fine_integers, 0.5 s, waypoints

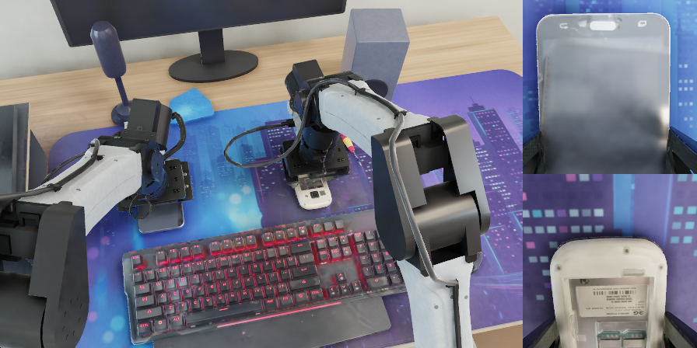R 458 -177 16, 11 1 -99, 0 -100 -1, 62. L 476 94 21, 39 -1 -92, -1 -100 1, 77. Camera -15 4 751, 56 -11 -82, -19 -98 0
45783,-17743,1603,-31245,-41,-1706,6217,47586,9440,2122,30717,-113,6224,7655

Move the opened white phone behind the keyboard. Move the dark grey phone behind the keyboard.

46132,-17781,2036,-31270,-44,-1926,5502,47638,9564,2099,30772,-19,6269,6964
